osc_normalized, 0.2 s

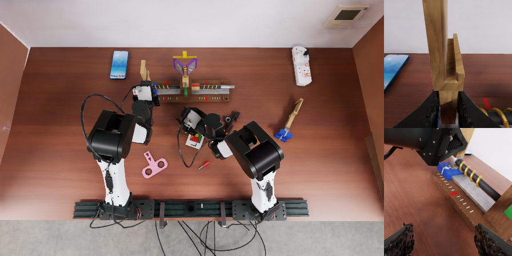R 376 45 66, 61 74 -29, 79 -54 29, 52. L 501 191 91, 99 0 -13, 0 -100 0, 14. Camera 38 5 903, 31 0 -95, 0 -100 0

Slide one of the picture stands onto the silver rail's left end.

[0.000, 0.000, 0.000, 0.000, 0.000, 0.000, -0.17, 0.002, -0.029, 0.000, 0.000, 0.000, 0.000, 1.00]
